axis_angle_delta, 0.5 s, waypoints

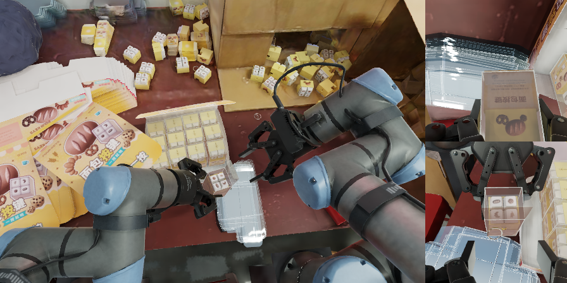R 267 -129 165, -18 68 -71, 97 25 0, 60. L 246 -47 99, 17 -62 -77, 97 26 0, 51. Camera 72 3 747, 42 -9 -90, -10 -99 5

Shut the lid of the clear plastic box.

right position: -0.8 3.2 1.2; rotation: 0.17 0.98 -0.08 0.1; gripper: 2.0
left position: 0.0 0.0 0.0; rotation: -0.93 -0.33 -0.17 0.1; gripper: 1.1
